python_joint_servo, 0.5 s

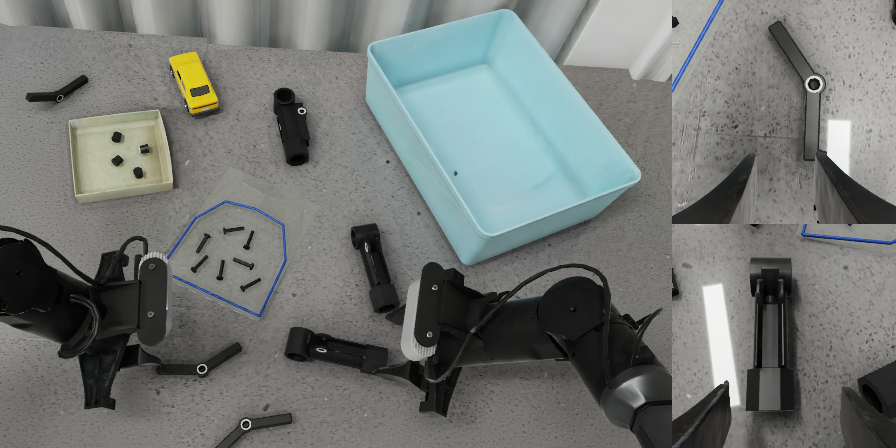R joints 2 77 -42 48 55 -99, 237 -145 54, 17 61 -78, 97 -23 2, 58. L joints -21 80 -53 -28 57 83, 237 124 50, 8 -41 -91, -100 -5 -6, 28. Camera 0 -3 714, 50 -10 -86, -2 -99 11
right.servo_j([0.042, 1.348, -0.726, 0.845, 0.966, -1.734])
right.gripper.move(0.058)
left.servo_j([-0.362, 1.395, -0.920, -0.491, 0.988, 1.450])
left.gripper.move(0.028)

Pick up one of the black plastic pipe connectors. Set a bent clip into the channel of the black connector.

right.servo_j([0.039, 1.336, -0.721, 0.898, 1.024, -1.758])
left.servo_j([-0.376, 1.409, -0.925, -0.551, 1.049, 1.491])
left.gripper.move(0.027)
